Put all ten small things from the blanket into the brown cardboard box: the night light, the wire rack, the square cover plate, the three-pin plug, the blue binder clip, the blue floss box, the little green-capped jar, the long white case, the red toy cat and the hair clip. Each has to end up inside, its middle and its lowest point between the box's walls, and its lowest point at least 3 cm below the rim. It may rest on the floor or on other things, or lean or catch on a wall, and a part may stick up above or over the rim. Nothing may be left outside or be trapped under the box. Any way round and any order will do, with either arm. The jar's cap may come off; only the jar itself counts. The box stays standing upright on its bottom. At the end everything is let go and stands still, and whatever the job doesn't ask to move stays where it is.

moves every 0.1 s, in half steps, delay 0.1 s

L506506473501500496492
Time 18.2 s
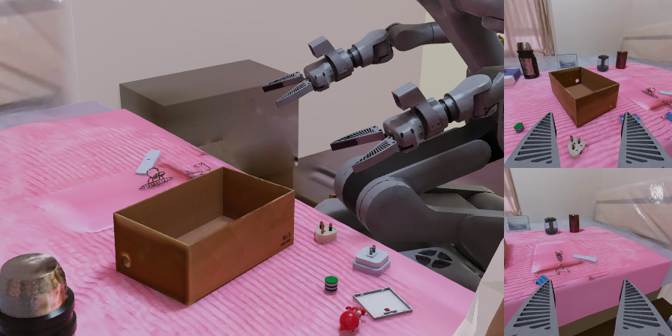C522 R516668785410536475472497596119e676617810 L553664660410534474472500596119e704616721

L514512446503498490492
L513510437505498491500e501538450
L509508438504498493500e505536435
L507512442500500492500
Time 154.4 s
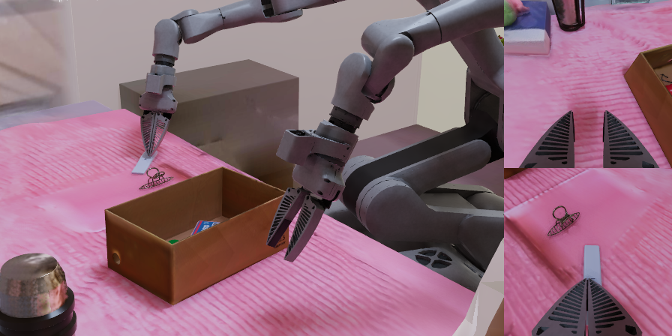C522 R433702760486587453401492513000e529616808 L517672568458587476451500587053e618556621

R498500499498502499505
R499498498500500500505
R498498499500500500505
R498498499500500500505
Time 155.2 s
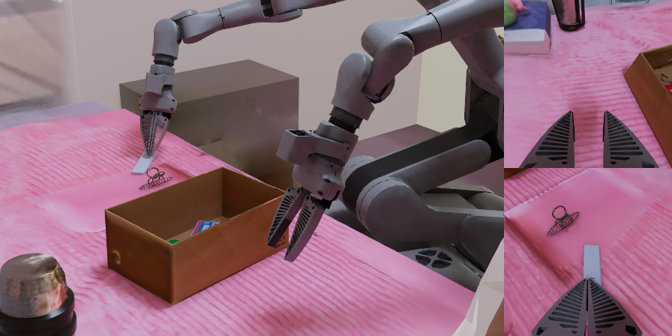C522 R433702760486587452401492514000e529616807 L517672568458587476451500587053e618556621

R499498502500500500505
R499500502500500500505
R500500500502500501505
R501500498502500501505
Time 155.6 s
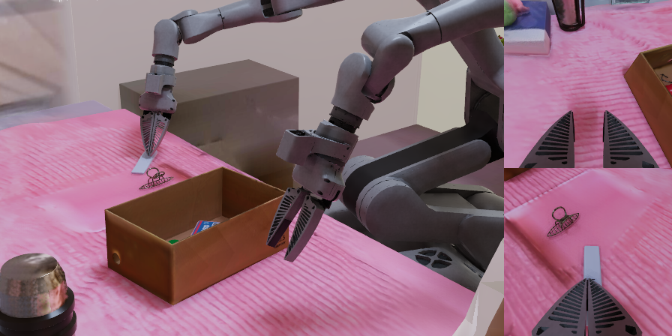C522 R433702760486587452401492514000e529616807 L517672568458587476451500587053e618556621

R499500502502500501505
R499500504500500500505
R499500502500500500505
R501500498500500500505
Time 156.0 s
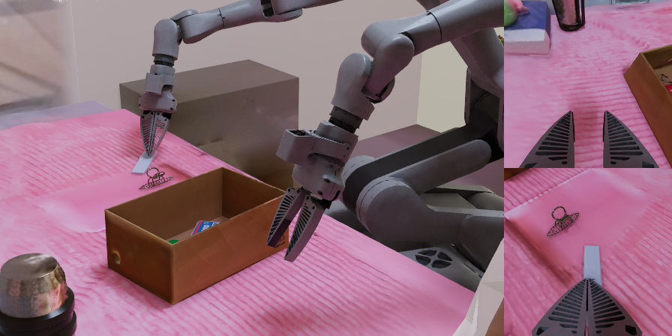C522 R433702760486587452401492514000e529616807 L517672568458587476451500587053e618556621

R501500496500500500505
R500500500500500500505
R500500500500500500505
R500500500500500500505
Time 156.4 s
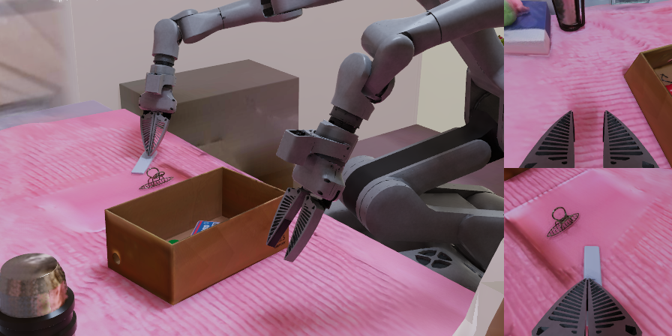C522 R433702760486587452401492514000e529616807 L517672568458587476451500587053e618556621

R501500498500498500505
R501500498500500500505
R501500498500500500505
R499500502500500500505
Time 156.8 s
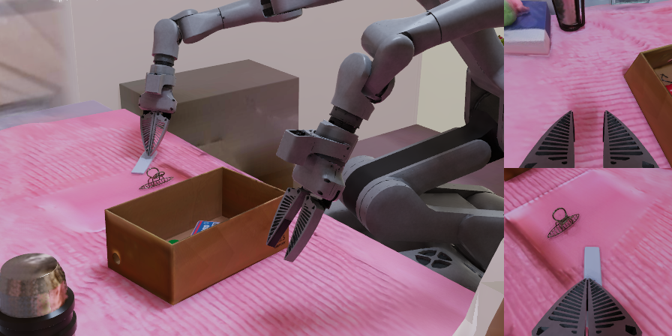C522 R433701760486587452401492514000e529616807 L517672568458587476451500587053e618556621

R499502502500500500505
R501500496500498500505
R501500498500500500505
R500500500500500500505
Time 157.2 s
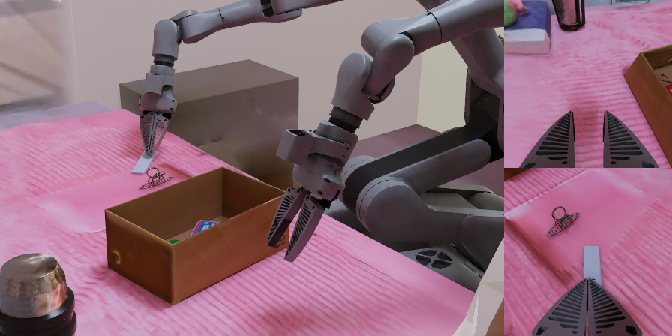C522 R433702760486587452401492514000e529616807 L517672568458587476451500587053e618556621

R499500502500500500505
R499500502500500500505
R501498498500500500505
R501500498500500500505
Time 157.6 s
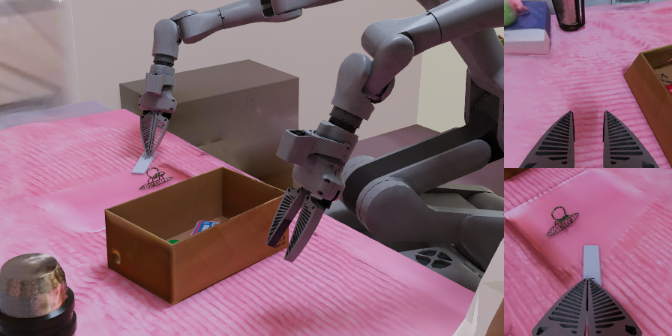C522 R433702760486587452401492514000e529616807 L517672568458587476451500587053e618556621

R499500502500500500505
R499500502500500500505
R501500498500500500505
R501500498500500500505
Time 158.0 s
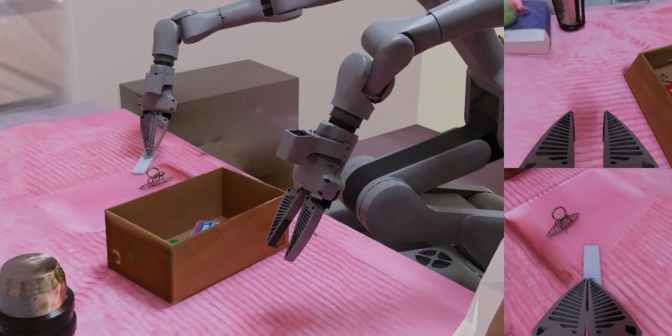C522 R433702760486587452401492514000e529616807 L517672568458587476451500587053e618556621

R499500502500500500505
R499500504500500500505
R500500500500500500505
R501500498500500500505
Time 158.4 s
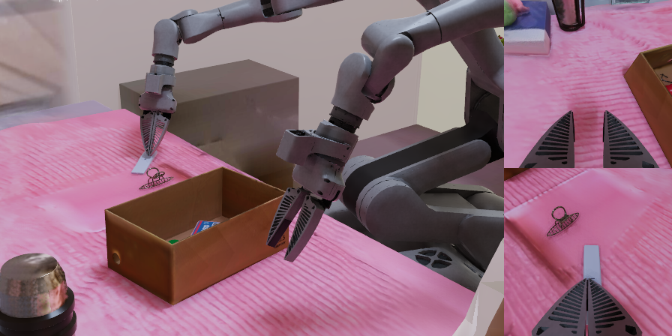C522 R433702760486587452401492514000e529616807 L517672568458587476451500587053e618556621

R500500500500500500505
R499500502500500500505
R499500502500500500505
R501500498500500500505
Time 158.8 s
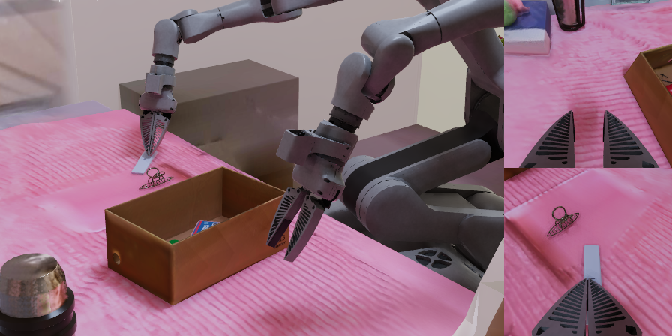C522 R433702760486587452401492514000e529616807 L517672568458587476451500587053e618556621

R501500498500500500505
R500500500500500500505
R499500502500500500505
R499500502500500500505
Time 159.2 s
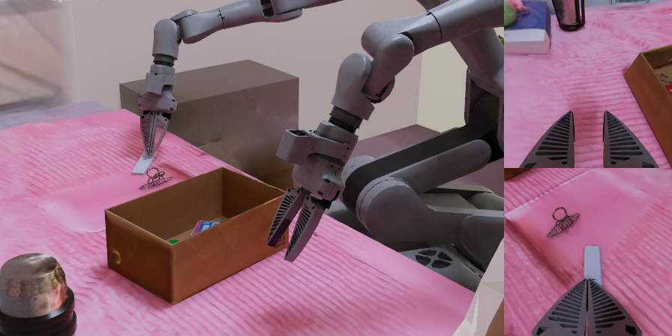C522 R433702760487587452401492514000e529616807 L517672568458587476451500587053e618556621

R501500498500500500505
R501500498500500500505
R500500500500500500505
R499500502500500500505
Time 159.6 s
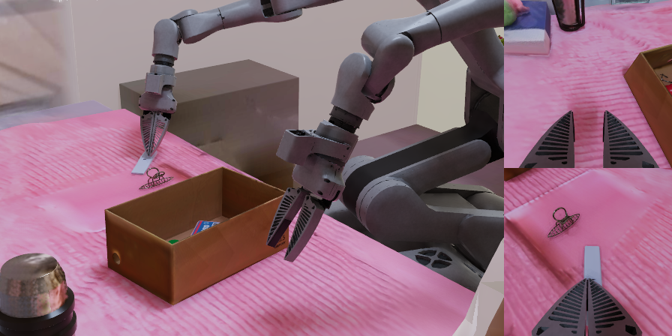C522 R433702760487587452401492514000e529616807 L517672568458587476451500587053e618556621

R499500502500500500505
R501500498500500500505
R501500498500500500505
R500500500500500500505
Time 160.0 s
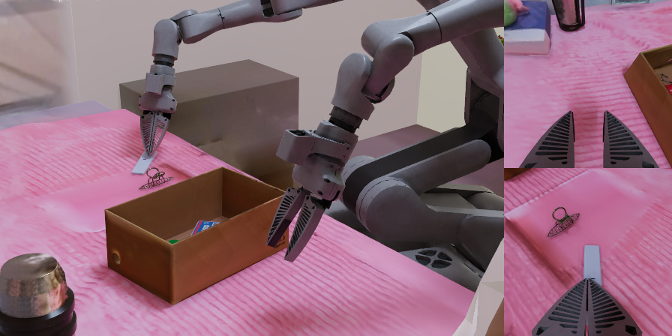C522 R433702760487587452401492514000e529616807 L517672568458587476451500587053e618556621

R499500502500500500505
R499500502500500500505
R501500498500500500505
R501500498500500500505
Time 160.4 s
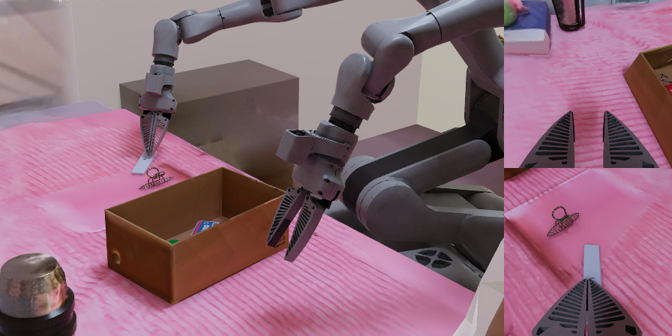C522 R433702760487587452401492514000e529616807 L517672568458587476451500587053e618556621

R500500500500500500505
R499500502500500500505
R499500502500500500505
R501500498500500500505
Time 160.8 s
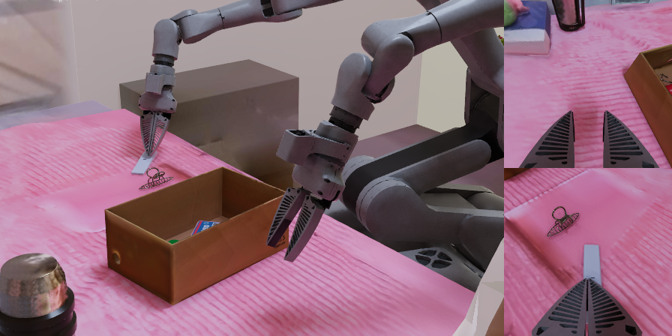C522 R433702760487587452401492514000e529616807 L517672568458587476451500587053e618556621

R501500498500500500505
R500500500500500500505
R499500502500500500505
R500500500500500500505
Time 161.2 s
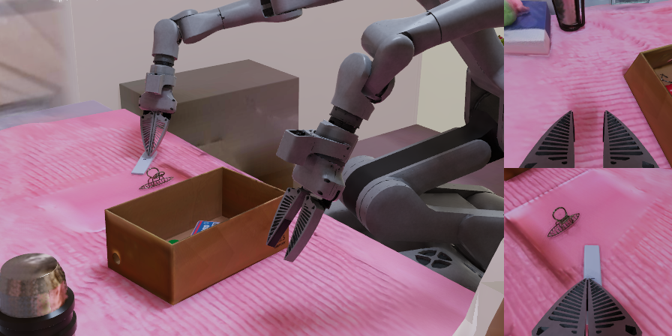C522 R433702760487587452401492514000e529616807 L517672568458587476451500587053e618556621

R501500498500500500505
R501500498500500500505
R499500502500500500505
R499500502500500500505
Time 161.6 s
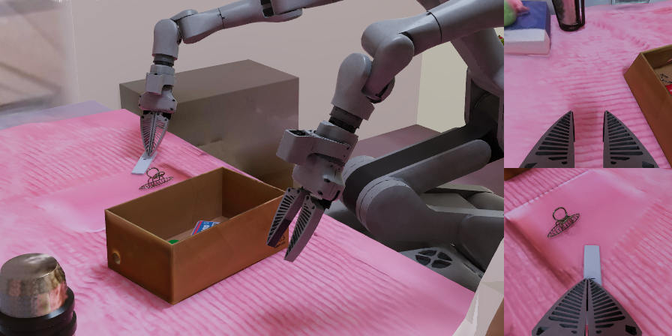C522 R433702760487587452401492514000e529616807 L517672568458587476451500587053e618556621

R501500498500500500505
R501500498500500500505
R500500500500500500505
R499500502500500500505
